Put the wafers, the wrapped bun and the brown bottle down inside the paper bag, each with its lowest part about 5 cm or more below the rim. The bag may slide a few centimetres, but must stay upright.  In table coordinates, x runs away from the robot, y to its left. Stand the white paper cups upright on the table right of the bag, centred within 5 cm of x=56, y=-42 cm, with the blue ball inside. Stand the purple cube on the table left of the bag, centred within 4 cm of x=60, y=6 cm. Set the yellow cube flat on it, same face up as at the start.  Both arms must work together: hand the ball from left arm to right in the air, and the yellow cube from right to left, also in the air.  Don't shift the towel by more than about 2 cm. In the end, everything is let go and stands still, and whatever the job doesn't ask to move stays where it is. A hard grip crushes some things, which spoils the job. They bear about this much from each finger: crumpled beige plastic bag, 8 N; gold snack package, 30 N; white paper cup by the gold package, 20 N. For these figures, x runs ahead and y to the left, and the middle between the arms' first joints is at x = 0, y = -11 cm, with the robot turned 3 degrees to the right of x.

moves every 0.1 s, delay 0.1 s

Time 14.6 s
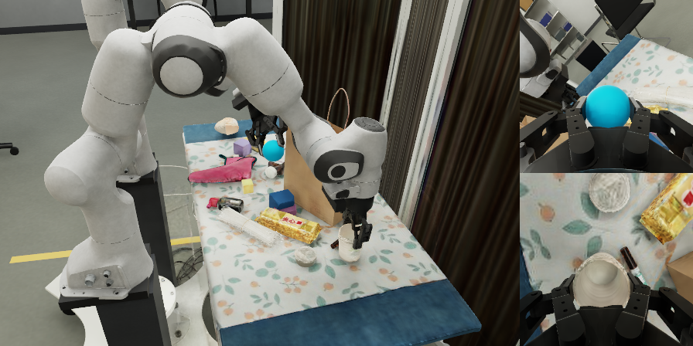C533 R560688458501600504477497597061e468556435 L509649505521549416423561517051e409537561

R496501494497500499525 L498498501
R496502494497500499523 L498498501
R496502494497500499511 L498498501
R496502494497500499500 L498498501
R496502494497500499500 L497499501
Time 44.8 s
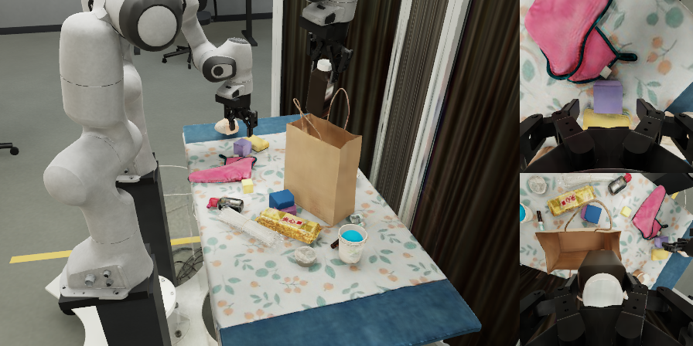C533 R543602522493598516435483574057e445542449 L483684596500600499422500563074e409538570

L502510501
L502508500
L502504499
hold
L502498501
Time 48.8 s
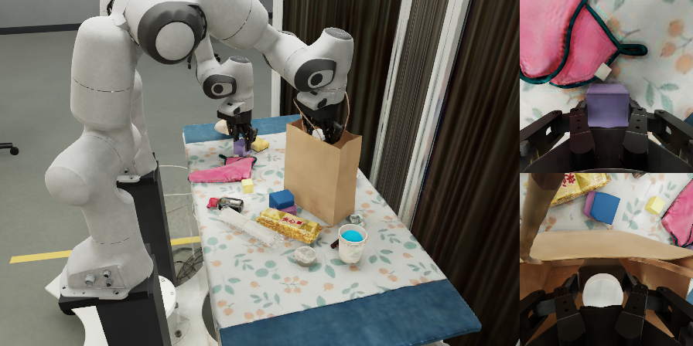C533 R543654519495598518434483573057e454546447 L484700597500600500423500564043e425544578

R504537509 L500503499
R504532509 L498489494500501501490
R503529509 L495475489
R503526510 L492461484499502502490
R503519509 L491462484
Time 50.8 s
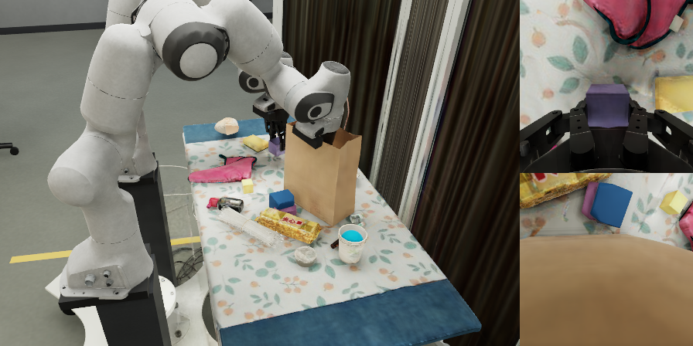C533 R542672519493598518434482573067e463552447 L518690583500600501441499581043e434548575

R498478505498500502500 L524497491499508502490
R498463503498500503500 L522495492499508502490
R498464501 L516494493500507502490
R498456501 L516493492500507502490
R496452501 L517493490500507502490
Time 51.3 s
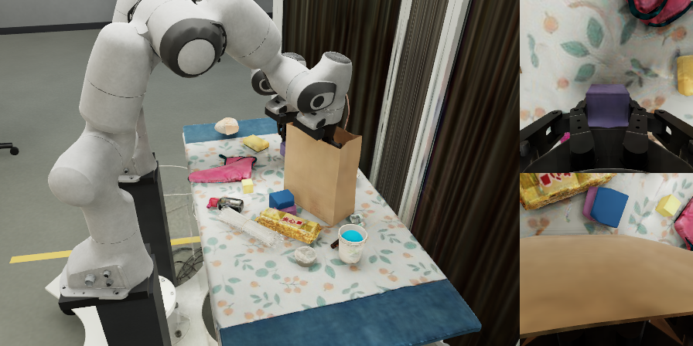C533 R542666520492599515433484573067e461551447 L528692581499600500446499584043e440552576

R495447501 L520493489500508502490
R495456501 L517493491500507501490
R495455501 L512492493500505501490
R495454501502498502500 L506492495499504501490
R495450501503498502500 L502491497499504501490
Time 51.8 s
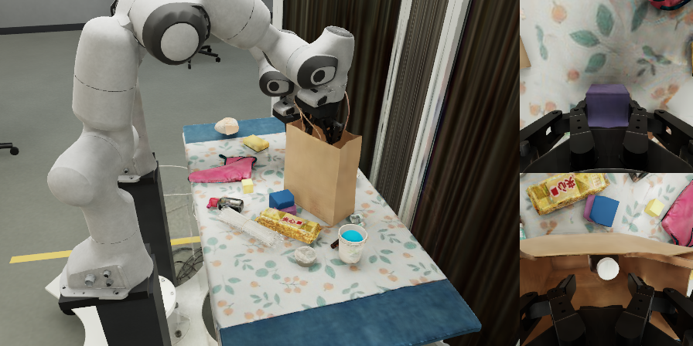C533 R542651520493599514435485575067e454546448 L534692578499600501450499586043e444555576

R496458502503498502500 L501490497500503501490
R496456502503497502488 L500489497500503501490
R495454502503496502488 L500489497
R494449503503495502489 L500490496
R495457503503496502500 L499490496500503501490
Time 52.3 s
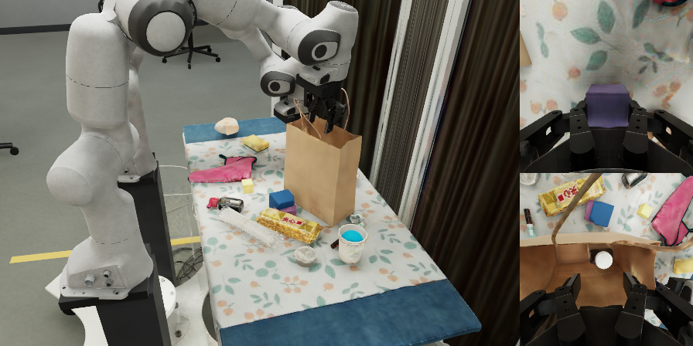C533 R543636519493599514435485574055e448544449 L535692578500600500450499587043e444556576

R491456503503493501500 L499490496499503501490
R486455504503490501500 L499490496
R484457504503489501500 L499490497
R478468506504488498500 L499492499
R474480507505486496500 L498493500
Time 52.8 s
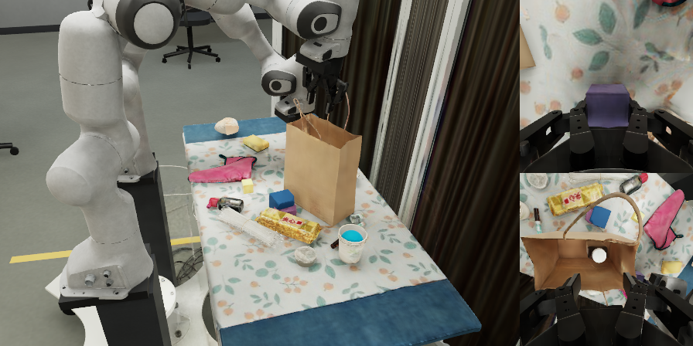C533 R541621520493599514429485569055e443541450 L535691577499600500452499588043e444555576

R463498506504485496500 L497494501
R455513503503484496500 L497495501
R451523501502484495500 L497497500
R450527499502485495500 L497498499500500499490
R450527497501486494500 L497500498
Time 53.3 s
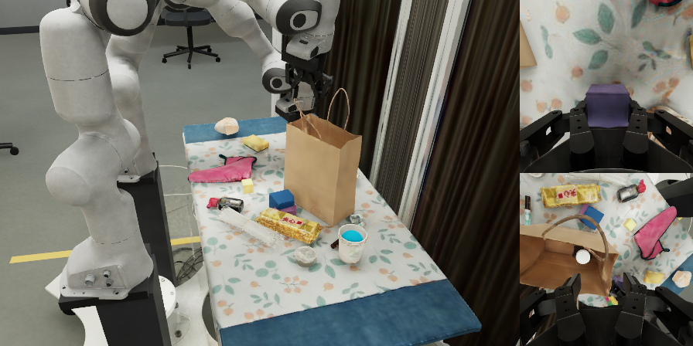C533 R529621523493598517417485554055e432538452 L536690578499600500453500588043e443555576

R451526497501486494500 L497501498
R462519497501489495500 L498501499
R464521499501489495500
R465523502502488495500
R462528505503486495500 L502500500
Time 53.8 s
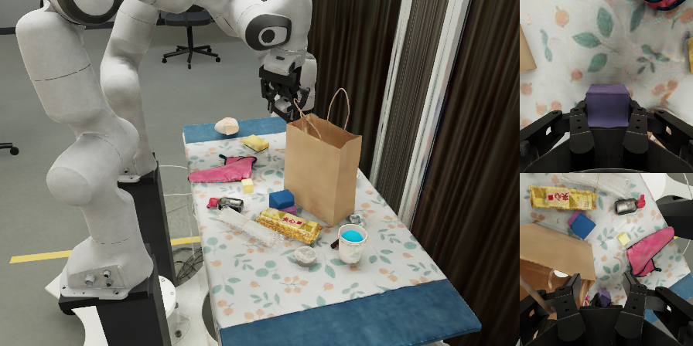C533 R515630523494599516409488541055e418537455 L534690578499600500453499588043e443554576

R468523504502489496500e474500500
R470526504502489496500e479500499
R471528506502488496500
R470533508503486496500
R476527506503489496500
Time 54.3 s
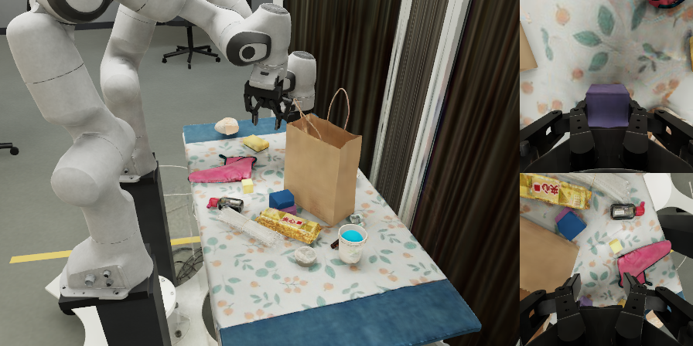C533 R504641525495599516404491527055e412537456 L535690578500600500453500588043e443554576

R478530506503489496500
R480534508502488496500
R479539510503486496500
R482534510503489498500
R486538509503488499500
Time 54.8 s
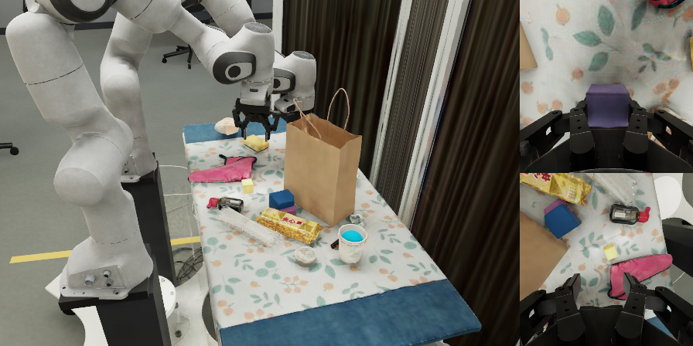C533 R497653527498599515401496512055e412537456 L535690578500600500453500588043e443554576

R490542509503487499500
R491548509503486499500
R493541507502488499500
R495544506502488499500
R497542505502487499500
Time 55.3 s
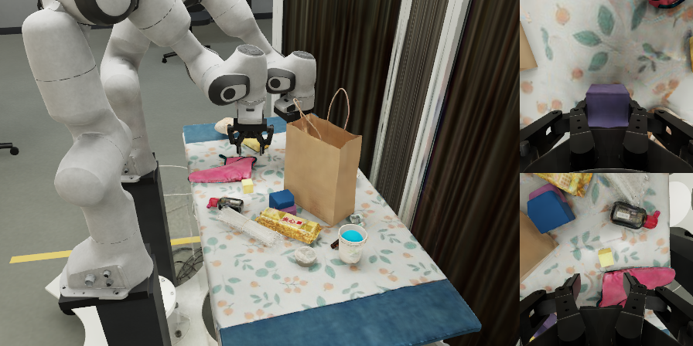C533 R493666529498599516400498499055e422537457 L535690578500600500452500588043e443554576

R498541505502487499500
R498538505502489499500
R499530504502491500500
R500525502502494501500
R499520501501495501500
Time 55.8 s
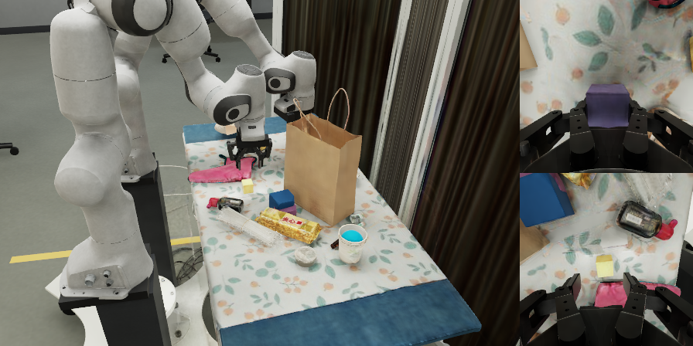C533 R492679529498599517401500486055e436540456 L535690578500600500452500588043e443554576

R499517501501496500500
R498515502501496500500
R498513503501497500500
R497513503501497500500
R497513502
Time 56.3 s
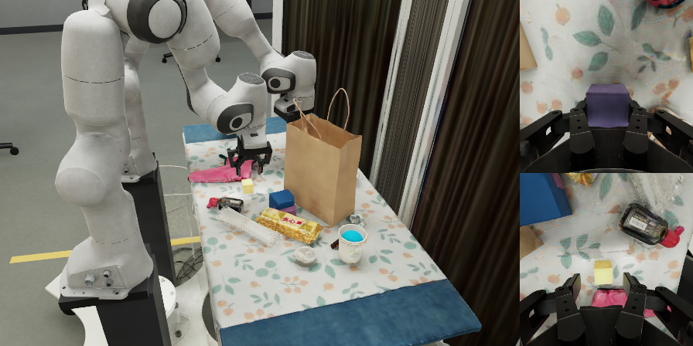C533 R492684529496599517402500481055e442542456 L535690578500600500453500588043e443554576

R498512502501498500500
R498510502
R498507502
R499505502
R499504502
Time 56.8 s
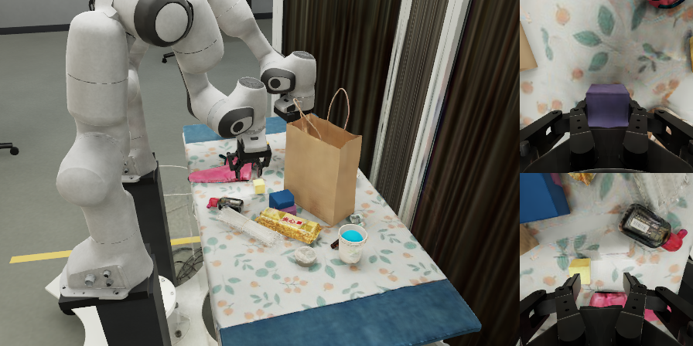C533 R491686529496599517402499478055e445543457 L535690578500600500453500588043e443554576

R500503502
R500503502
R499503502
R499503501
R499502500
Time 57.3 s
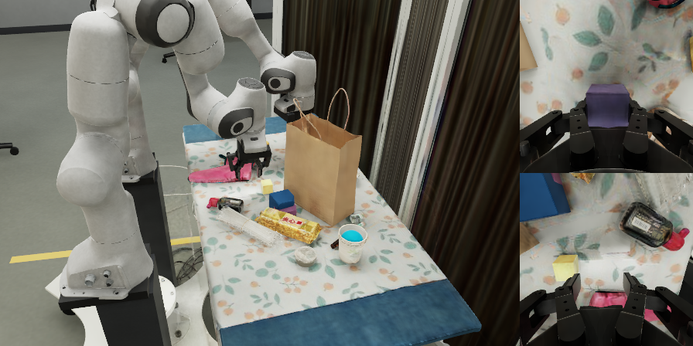C533 R491687529496598517402500478055e445543457 L535690578500600500453500588043e443554576

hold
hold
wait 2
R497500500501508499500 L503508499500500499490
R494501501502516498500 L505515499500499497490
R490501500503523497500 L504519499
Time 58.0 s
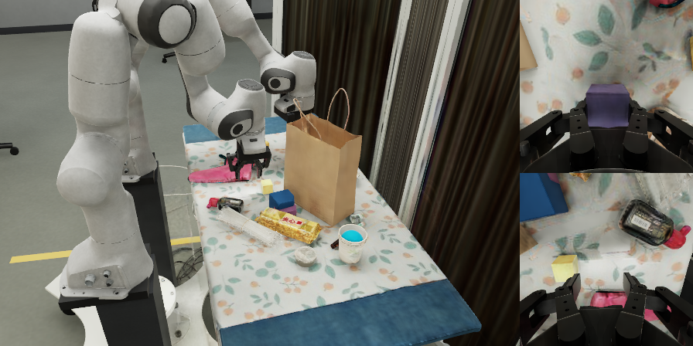C533 R491688530497598519401500483055e446544457 L535690578501600500453500588043e443555576

R487501499504525497500 L501523499500499500490
R488500497504526497500 L501523499
R490498495503527497500 L502522499
R495497495502527497500 L503517500
R498495496502527497500 L503513500
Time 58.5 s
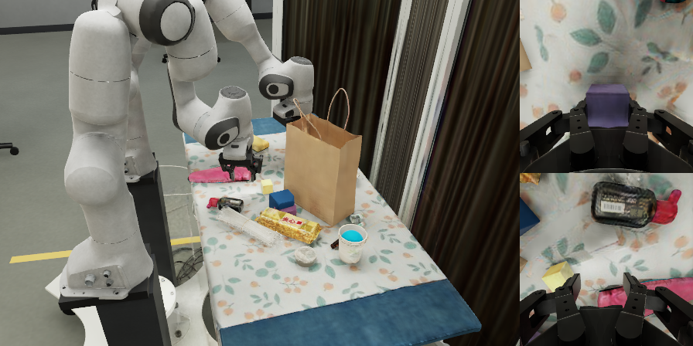C533 R487691531506597524401502516055e444544461 L534695577501600500453501588043e445556576

R502493498503527496500 L503510500
R504492499503527496500 L503508500501500501490
R507493499503527497500 L503508500501500501523
R507493501503527497500 L503508500501500501523
R509493502504527498500 L502508501501499501523
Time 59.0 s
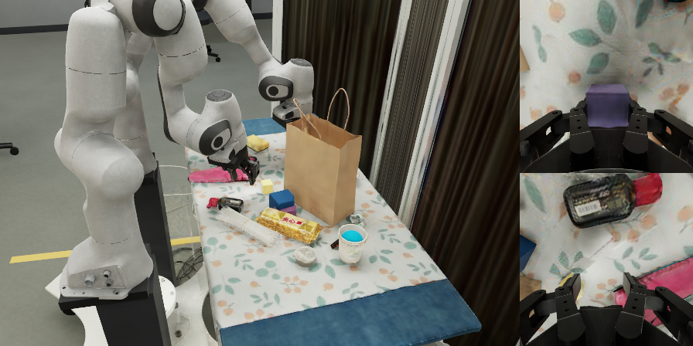C533 R488692531518596522413505549055e438544469 L534696577501600499453501588046e446557576

R511496502504528498500 L502508501501499501517
R512499503504528499500 L502508501501499501505
R514503503503528499500 L503506501
R515506504503526499500 L500489501500498502500
R516507506502524499500 L495472500499497503500
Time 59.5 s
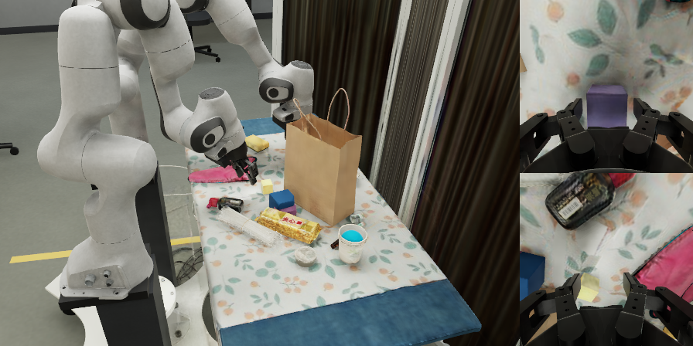C533 R491690531527595519435503576055e429545476 L534698577500600499452501588066e446557576

R515507507501521499500 L489460499498496504500
R515510506501523499500 L479455494494491506489
R514513506501526501500 L469454489490485507489
R516518508501526501500 L462459485487481508489
R519522509501525500500 L457466484486480508500
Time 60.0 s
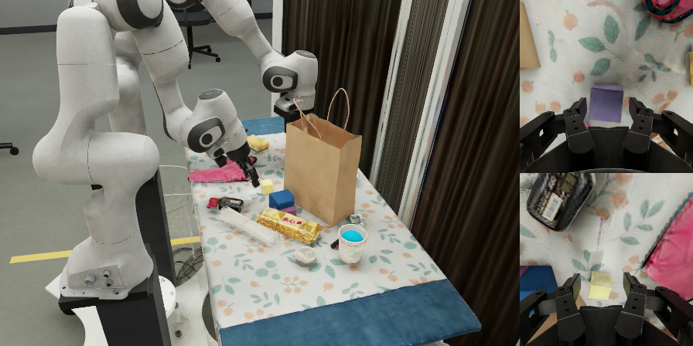C533 R495692531533594513460501592055e424549485 L532688576495600495443501582055e442554576

R523524511501518498500 L454471483485479508500
R526525512501512497500e506531538 L453473483485479508500
R519521510501507498500 L454473483485478508500
R511516509 L455472482485478508500
R505510506 L455471481485478508500
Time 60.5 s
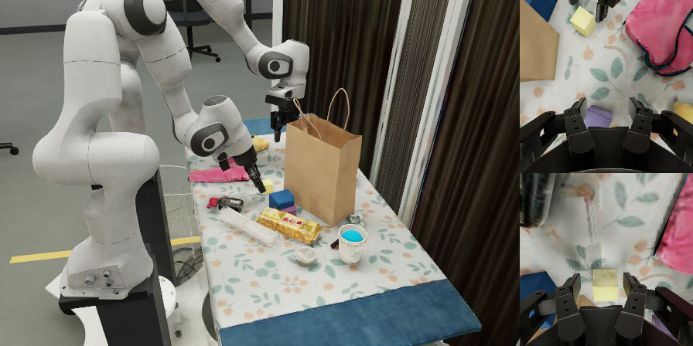C533 R502699533538592508478501598055e423556495 L521681572488596476423507564054e434548577

R502505505500500502500 L455471481486479508500
R501503505 L456469481486479507500
R501502505 L457468481486479507500
R500502505 L458466481487480506500
R500503505 L459465481488480506500
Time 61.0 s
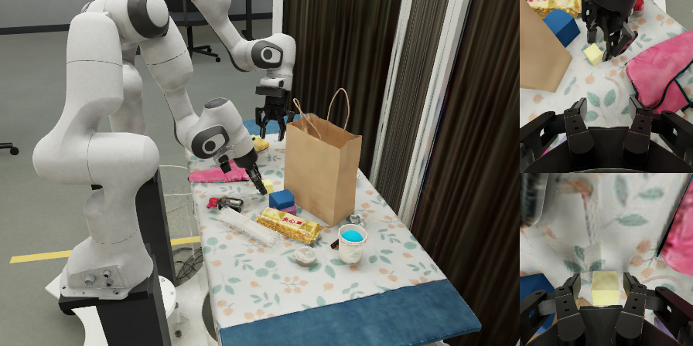C533 R502700533539592508478501598055e424558497 L509674568487589456408506539054e425543575

R500503504500500503460 L460461480488480506500
R499503503500500503460 L460456480488480506500
R500502501500500502460 L467463484490485504500
R500501500500500501462e497502503 L468460485491486503500
R499501499500500500470e496502503 L469458484491486503500
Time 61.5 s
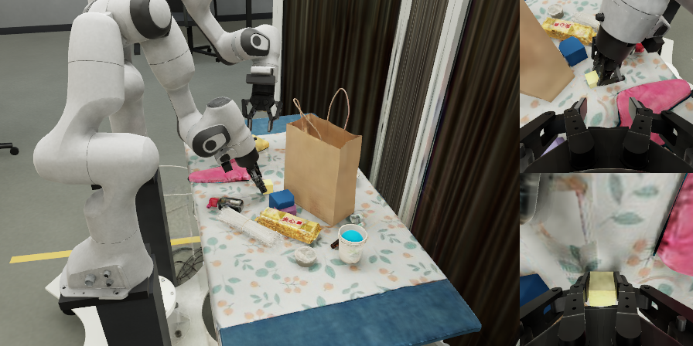C533 R503701534537593508478500598030e425558497 L500663563491581443402501518054e414539571

R498501500500500500470 L469454482491485503500
R499501501500500500470 L475464487494488501500
L482476492496492499500
L487487494498495498500
L490493495498496498500
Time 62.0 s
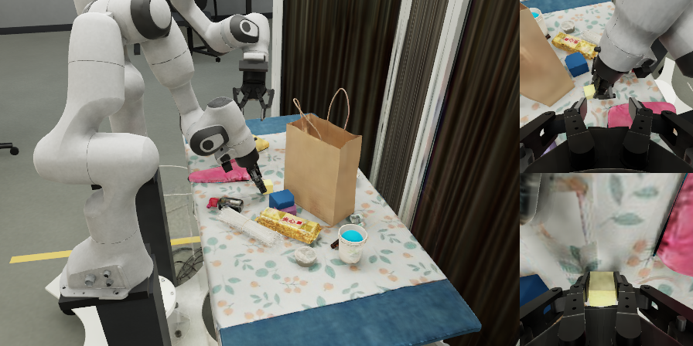C533 R502701534536593509478500598030e424558497 L494652560495578437400498506054e403536566

R497486500499498500490 L492495494497497498500
R495471500499495501490 L492495495497497498500
R493461500499494502490 L493495495498497498500
R492456502501487501490 L493495495498497498500
R490455501501480501490 L493495496498498498500
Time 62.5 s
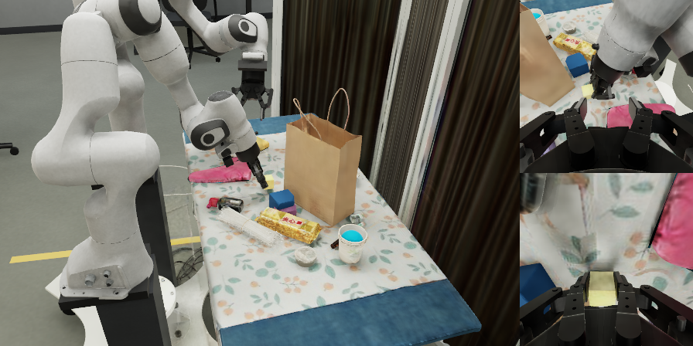C533 R503695536537593508475501597030e420556496 L494651560496577436400498504054e402536565

R488461496501476501490 L494496497
R488464493501474501490 L496497498
R485468492502473501490 L498498499
R485471494502472501490
R482474495502471503490
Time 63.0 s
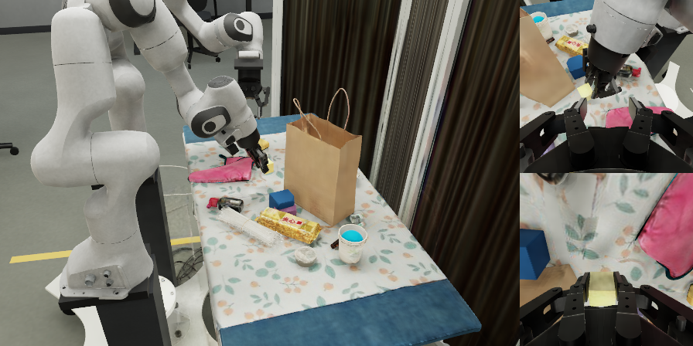C533 R502684538534592517448503585030e421548484 L492650559499577436400500502054e399536563

R480476496502471504490 L502501499
R479476497502471504490 L502501500
R479475497502470504490 L502501500
R481474497502471503490 L502501500
R482473497502472502490 L502501500
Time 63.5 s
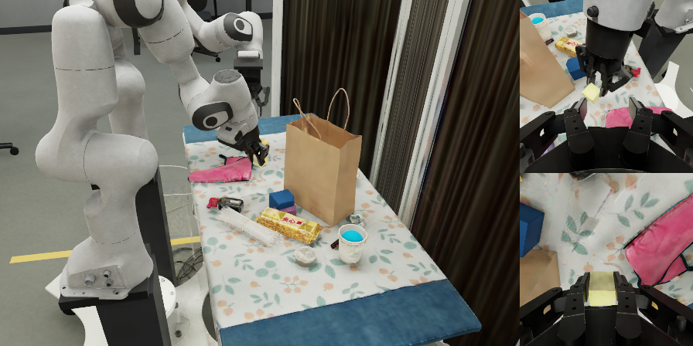C533 R498678540521594528420500561030e427542471 L492650559499577436400500502054e399536563

R484472497503473501490 L502501500
R485473498503473501490 L502501500
R486474498503474500490 L502501500
R488475498502476500490 L502501500
R490478498502480500490 L502501500
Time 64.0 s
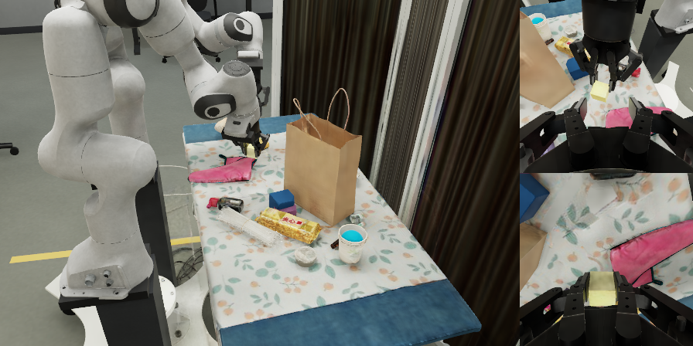C533 R493671541509594534405499530030e427539462 L492650559499577436400500502054e399536563

R494480498502484500490 L502501500
R497482497502486499490 L502501500
R499483496501487498490 L502501501
R500483495501487498490 L502501500
R500484495501488498490
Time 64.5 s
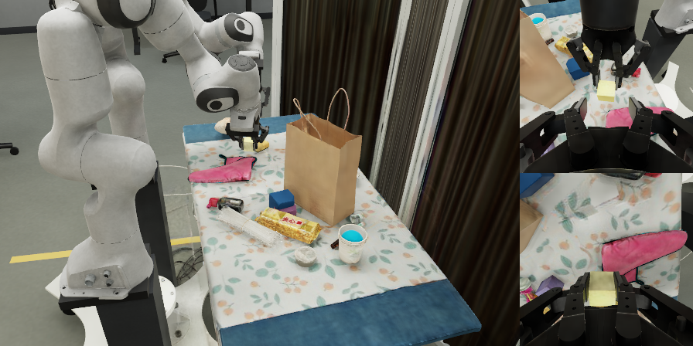C533 R491667543503593537401499511030e426538458 L492650559498576435400500502054e399536563

R501486494500492499490
R501488492500495499490
R501491492500497499490
R500492491
R500492491
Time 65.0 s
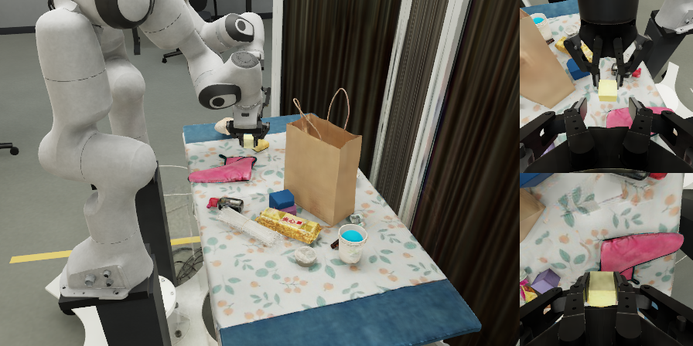C533 R492665543501593537400499505030e426538457 L492650559498576435400500502054e400536564

R500492491
R499493492
R498495493
R496498494
R496501496
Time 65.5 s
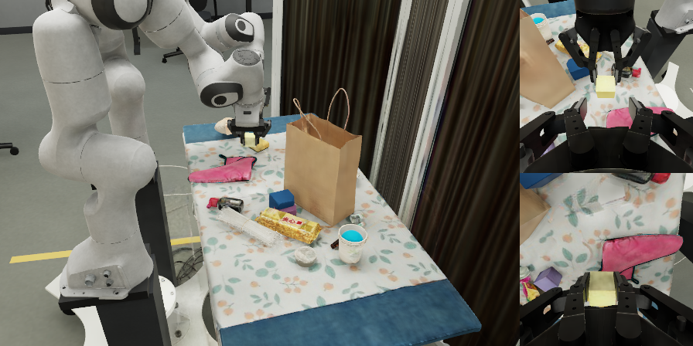C533 R493663542501593538400500502030e426537454 L492650559498576435400500502054e400536564

R497502498
R499502500
hold
R501501502
R501501502
R501501502
R501501502
R501501502
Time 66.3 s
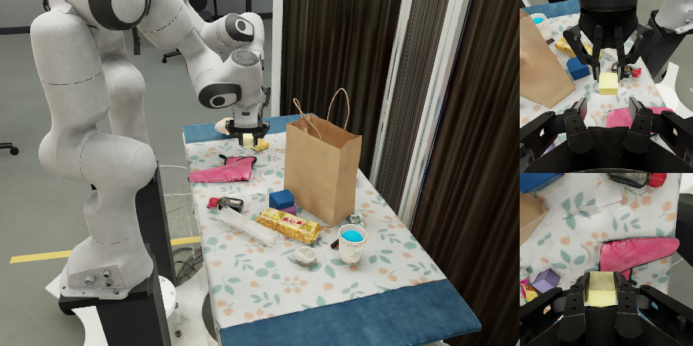C533 R491663541500593537400500502030e426537453 L492650559498576435400500502054e400536564

R501501502
R501501502
R501501502
R501501502
R501501502
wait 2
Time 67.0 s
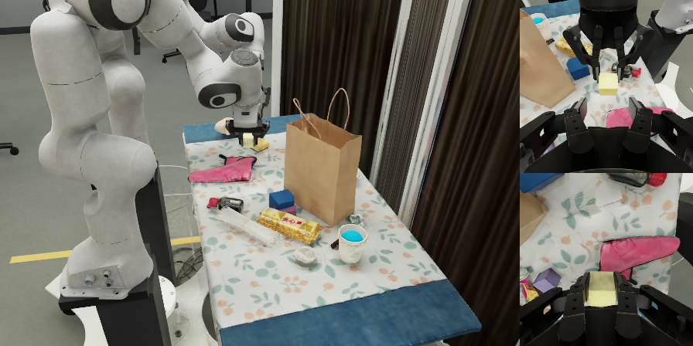C533 R491663541501593538400500503030e426537453 L492650559498576435400500502054e400536564

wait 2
L500509494502500499500
L502519488503499498500
L502526483503499498500
L501531480
L500533480
L501534481
L501526487500500500500
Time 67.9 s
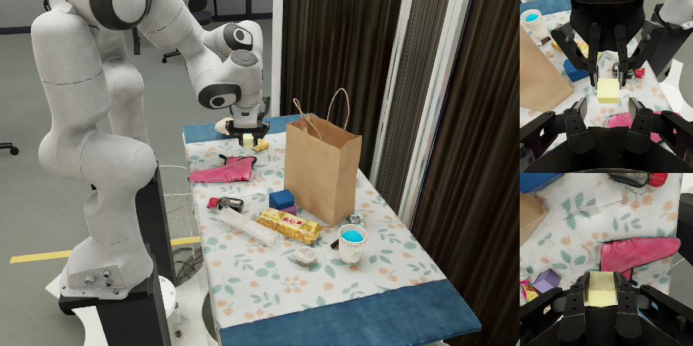C533 R491663541501593537400500503030e426537453 L492657552499578437400501503054e401536563

L501519492499500501500
L502512497
L503508499
L504507500
L503507500
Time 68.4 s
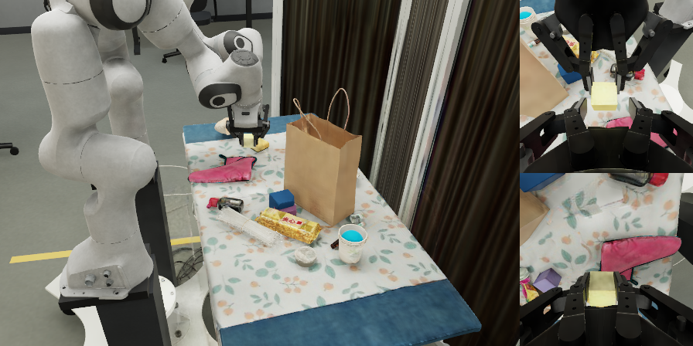C533 R492663541501593537400500503030e426537454 L491661549498577437400500503054e403536564

L503507500
L503507499499499500500
L503506500499499500460
L502506500499500500460
L501504500500500500460
L501502500500500500461
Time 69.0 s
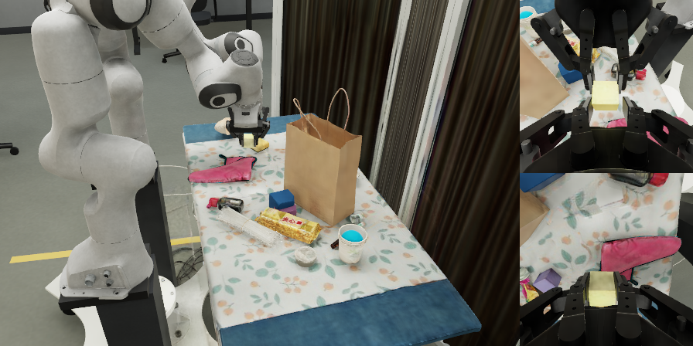C533 R492663541501593537400500503030e426537454 L491662549499577436400500502034e404536564

L500500499500501501470
R501498500 L500500500500501501470
R501497500 L500499500500501501470
R501497500
R501497500501500500522
R501497500501500500522
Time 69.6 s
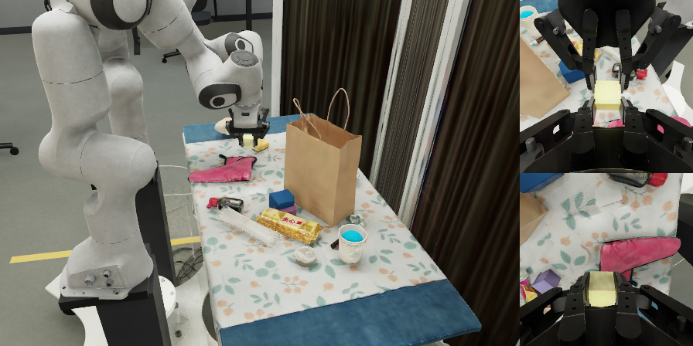C533 R491664541501593537400500503030e426537454 L492663549499577436400501502029e405537564

R501497500501500500522
R500498500500500500515
R498500498 L499499502
R497502497 L499498503
R496492485499499502500 L498498503
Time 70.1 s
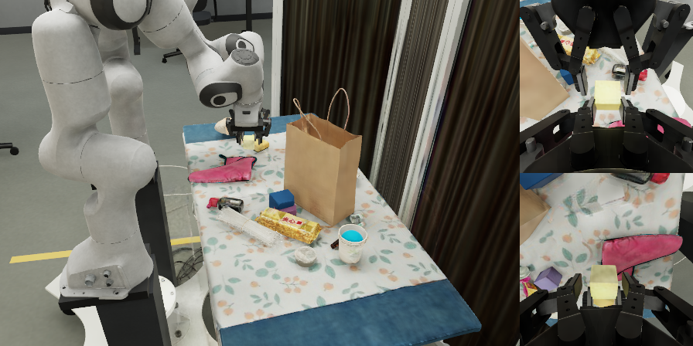C533 R492663542502593538400501503052e426537453 L492663548498577436400500503029e405537565

R495482474499498502500 L498498503
R494479472499498503500 L499499502
R494482464499494502518 L499489511499496501490
R494489460498490501518 L499479519499493501490
R495501457496486499517 L504483526499486500490
